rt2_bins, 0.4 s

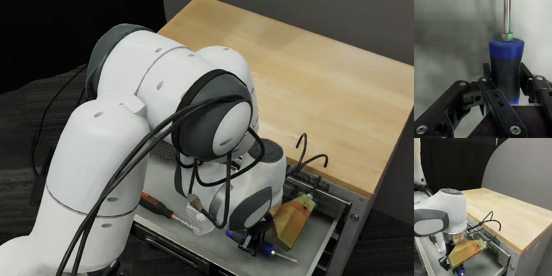R 443 -91 -175, 1 -3 -100, -100 0 -1, 36. Camera -143 -313 889, 57 35 -74, 52 -85 0

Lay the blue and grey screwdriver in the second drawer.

0 128 128 120 128 128 128 254
